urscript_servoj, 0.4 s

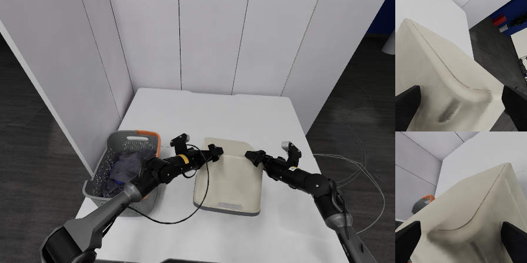R joints 6 77 -68 47 37 -5, 388 -170 352, 70 54 -47, 8 -71 -70, 100. L joints -34 90 -82 -17 25 -36, 386 5 363, 66 -60 -46, -12 -68 72, 100. Camera -66 24 938, 70 3 -71, 8 -100 3
servoj([0.1094, 1.3494, -1.1906, 0.8194, 0.6521, -0.0920]) # right
rq_move(0) # right
servoj([-0.5876, 1.5762, -1.4353, -0.3038, 0.4363, -0.6249]) # left
rq_move(0) # left

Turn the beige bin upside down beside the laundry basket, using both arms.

servoj([0.0762, 1.2408, -0.9821, 0.9066, 0.8058, -0.1364]) # right
rq_move(1) # right
servoj([-0.7210, 1.5551, -1.2701, -0.3530, 0.4067, -0.7114]) # left
